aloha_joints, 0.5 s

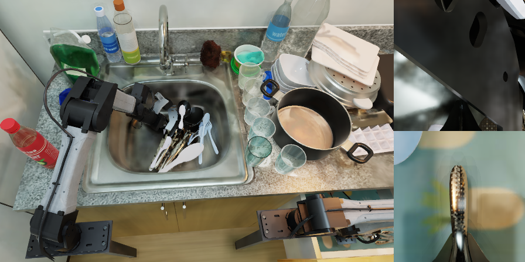R joints -91 177 60 52 0 -1, -4 -633 -322, 0 -41 -91, -100 0 0, 9. L joints -18 156 93 -9 39 18, 434 55 -145, 4 -67 -74, -69 -55 47, 0. Camera -87 5 733, 48 -7 -87, -7 -100 4
[-0.322, 2.726, 1.631, -0.152, 0.680, 0.316, 0.00, -1.592, 3.095, 1.040, 0.905, -0.006, -0.020, 0.09]

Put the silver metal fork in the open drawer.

[-0.321, 2.728, 1.629, -0.154, 0.676, 0.317, 0.00, -1.596, 3.129, 1.024, 0.911, -0.007, -0.019, 0.00]
